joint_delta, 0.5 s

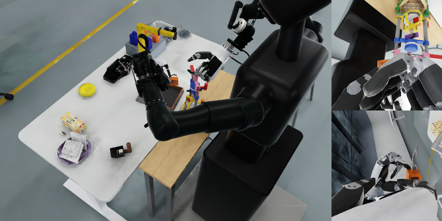R joints 113 -27 -8 121 139 -16 27, 319 67 378, 78 63 0, -19 24 -95, 35, tips -15 116 192, -16 177 201, -26 128 150, -48 134 143, -69 139 137. L joints -87 55 -10 -91 72 -44 -15, 350 142 335, -58 -47 -66, 71 -70 -13, 26, tips 58 132 192, 60 181 201, 60 135 146, 80 139 136, 101 145 128. Camera -145 775 1143, 40 -48 -78, -77 -64 0

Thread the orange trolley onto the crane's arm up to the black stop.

R474569496468500540517506t500501500i500499500 L500500500500500500500474t500500500
